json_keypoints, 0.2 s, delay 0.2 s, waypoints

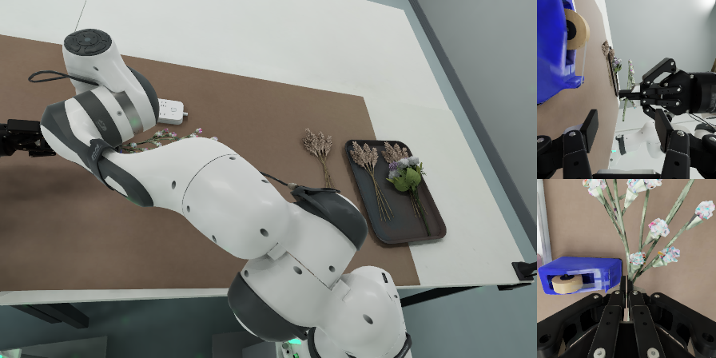R 467 146 125, 13 0 -99, -99 -11 -12, 4. L 468 257 127, 13 -99 2, -16 0 99, 62. Camera -36 -5 851, 49 -27 -82, -8 -96 27
{"right": {"points": [452.0, 145.6, 243.8, 478.9, 147.0, 126.2, 455.2, 144.3, 123.2]}, "left": {"points": [453.0, 376.1, 124.8, 461.6, 256.8, 167.2, 474.6, 257.3, 86.1]}}

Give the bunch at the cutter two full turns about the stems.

{"right": {"points": [457.2, 146.4, 248.6, 481.3, 149.0, 130.7, 461.1, 146.8, 128.3]}, "left": {"points": [448.5, 364.3, 126.8, 427.5, 241.3, 149.0, 496.0, 248.7, 105.8]}}
